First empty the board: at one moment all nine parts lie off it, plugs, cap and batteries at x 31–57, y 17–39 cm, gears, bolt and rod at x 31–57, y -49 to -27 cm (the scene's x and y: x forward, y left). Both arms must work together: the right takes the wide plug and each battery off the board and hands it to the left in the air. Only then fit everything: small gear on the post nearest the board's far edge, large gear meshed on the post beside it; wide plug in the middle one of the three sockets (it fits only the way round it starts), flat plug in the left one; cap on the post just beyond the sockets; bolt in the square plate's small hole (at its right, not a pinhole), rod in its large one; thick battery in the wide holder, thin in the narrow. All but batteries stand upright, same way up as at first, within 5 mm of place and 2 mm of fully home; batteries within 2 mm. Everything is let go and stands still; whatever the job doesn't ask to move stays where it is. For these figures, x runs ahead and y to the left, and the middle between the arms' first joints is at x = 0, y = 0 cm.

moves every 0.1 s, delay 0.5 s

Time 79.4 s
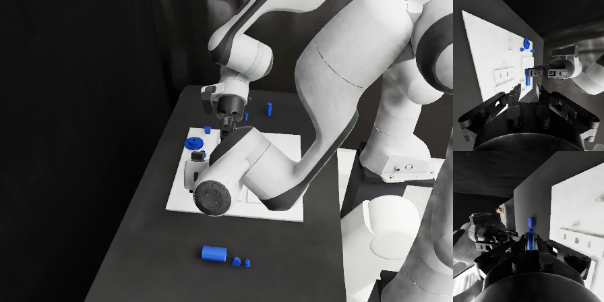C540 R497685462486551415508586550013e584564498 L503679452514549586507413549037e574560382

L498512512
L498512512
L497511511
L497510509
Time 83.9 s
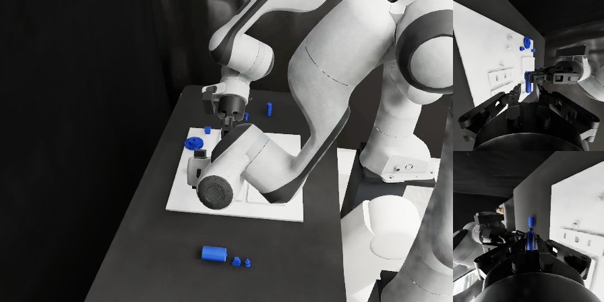C540 R497685462486551415508586550013e584563498 L503683459514550586507413549033e571562386

L500500501501501500487
L500500501501501500487
hold
hold
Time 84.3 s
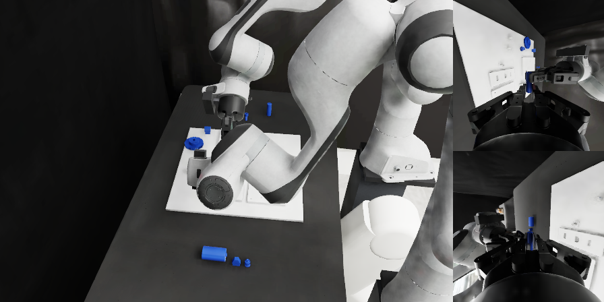C540 R497685462486551415509586550013e584563498 L503683458514550586507413549014e571562386

hold
hold
hold
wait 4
R500501500500500500521
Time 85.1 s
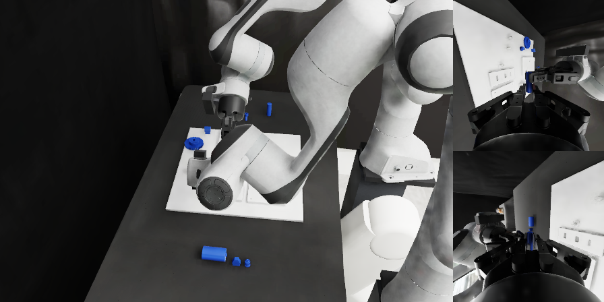C540 R497685462486551415509586550013e584563498 L503683458514549586508413549014e571562386

R500501500500500500521
R500501500500500500521
R500501500500500500513 L498502498
R500501500500500500505 L498503497
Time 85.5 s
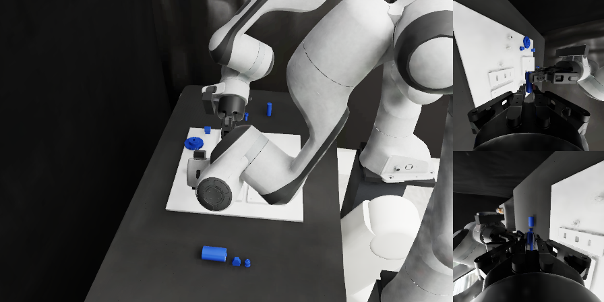C540 R497685462486551415509586550013e584563498 L503683458514549586508413548014e571562386

L498503496
L498503496
L498503496
L498503497
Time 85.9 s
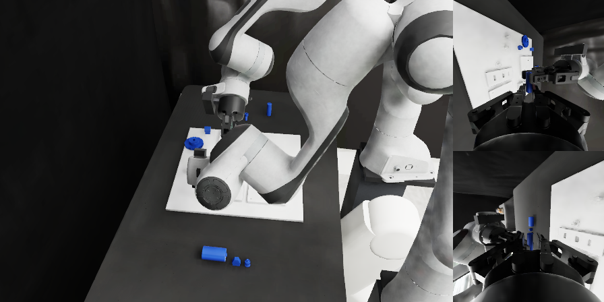C540 R497685462486551415509586550034e584563498 L504683459515548586508412547014e571562386

L499503498
L500502499
hold
R501494509
R502488519
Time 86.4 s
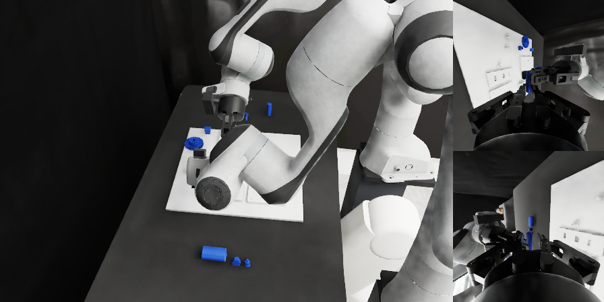C540 R497685462487551415509586550034e584564498 L503683459515548586508413548014e571562386

R504481531
R505473540
R504474544502501501494 L502502493496500500490
R502478544505502502494 L502504485493500501490
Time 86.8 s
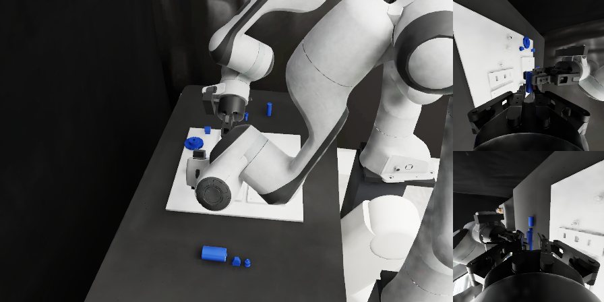C540 R497685462487551415509586550034e584563499 L503683458514549586508413548014e571562386

R499488542511502503494 L504507472487500501490
R497498541516503504500 L505506462483499501490
R498500529514503503500 L506500469487498501490
R498503527515503504500 L507497466486498502490
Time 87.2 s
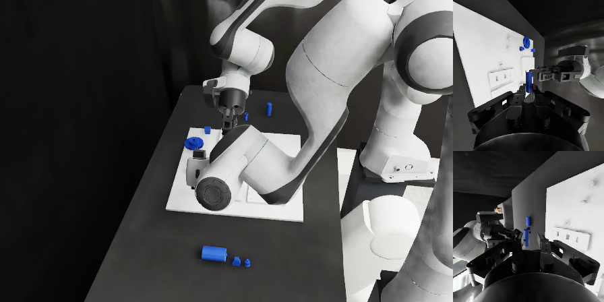C540 R498682474486554417507584554032e587562501 L503684458514551585509414550014e571562386

R499507530516503504500 L509498463484498502490
R501506525514503503500 L509498467486498501490
R502507527516503504500 L510499464485497501490
R501508530518503505500 L510501461483497502490
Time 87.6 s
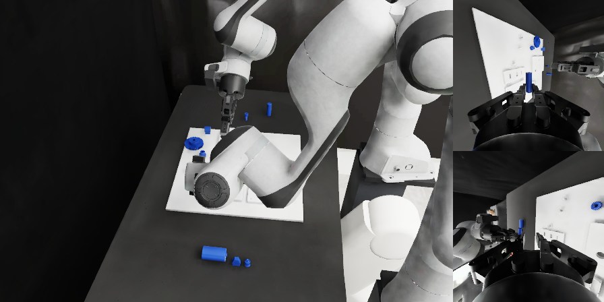C540 R495682487481565426504576565028e590561502 L502689448514563576511423562014e573561385

R503506525515502505500 L510500467485498502490
R502507526516502505500 L510500465485498502490
R502508529517502506500 L510501462483498502490
R503507525515502505500 L509501467486497502490
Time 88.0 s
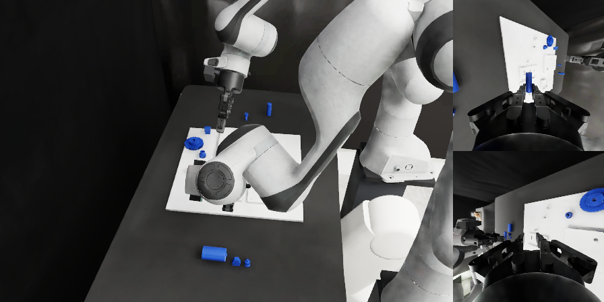C540 R493685495477574437504566575028e591560501 L503691438512574566513433573014e577559382

R502508527516502505500 L509501464485497502490
R501510530517502506500 L509502460483497502490
R501508525515501505500 L509501466486497502490
R501511527516502504500 L508501463485497503490
